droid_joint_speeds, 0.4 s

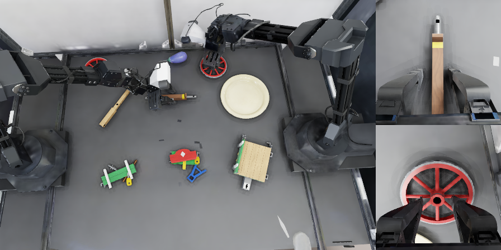R joints -46 29 2 0 58 -24, 332 -154 28, 1 0 -100, 93 -38 0, 39. L joints 32 27 23 97 -22 -71, 208 6 16, -1 -68 -74, -100 1 0, 36. Camera -162 -30 810, 31 -1 -95, -6 -100 -1

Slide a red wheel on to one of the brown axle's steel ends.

[0.00, 0.00, 0.01, 0.00, -0.01, 0.01, 1.00, 0.00, 0.00, -0.02, 0.10, 0.00, -0.10, 1.00]
